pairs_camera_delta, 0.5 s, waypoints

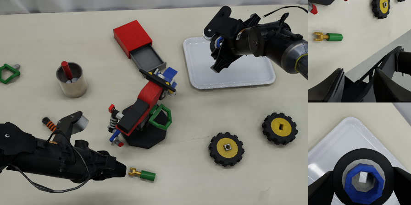R 183 -152 768, -16 -13 98, 61 -79 -1, 65. L -82 136 580, 69 31 65, 72 -20 -67, 37. Camera 737, 4 -47 -88

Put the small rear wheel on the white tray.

R: position x=-11 y=+31 z=+64 rotation rx=-19.0 ry=-4.8 rz=-0.6 grip=-40 | L: position x=+0 y=-1 z=+0 rotation rx=-0.1 ry=+0.0 rz=+0.3 grip=+1
